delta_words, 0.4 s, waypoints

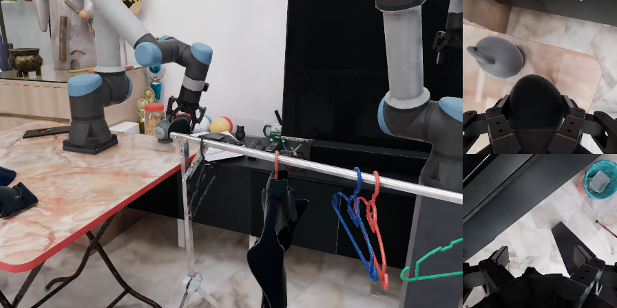R 718 177 1397, -2 100 -1, 48 0 -87, 85. L -181 412 1500, -29 94 18, 94 32 -12, 63. Camera 1229, 0 33 94, 100 0 0

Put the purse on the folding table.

R right 0 L left 32 down 35 near 51 cw 2 tipright 1 close 40
